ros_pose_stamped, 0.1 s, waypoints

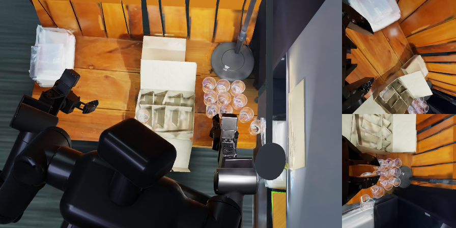R 371 -153 146, 66 23 -71, 34 -94 1, 0. L 271 327 161, 55 -16 -82, -28 -96 0, 82. Camera 14 -108 1620, 20 8 -98, 39 -92 0
right_pose: {position: {x: 0.3711, y: -0.1535, z: 0.1459}, orientation: {x: -0.911, y: -0.160, z: -0.375, w: 0.063}}
right_gripper: {position: 0.0000}
left_pose: {position: {x: 0.2708, y: 0.3265, z: 0.1608}, orientation: {x: 0.945, y: -0.132, z: 0.297, w: 0.043}}
left_gripper: {position: 0.0824}

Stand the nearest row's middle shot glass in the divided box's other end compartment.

right_pose: {position: {x: 0.3729, y: -0.1586, z: 0.1412}, orientation: {x: -0.911, y: -0.159, z: -0.375, w: 0.058}}
right_gripper: {position: 0.0400}
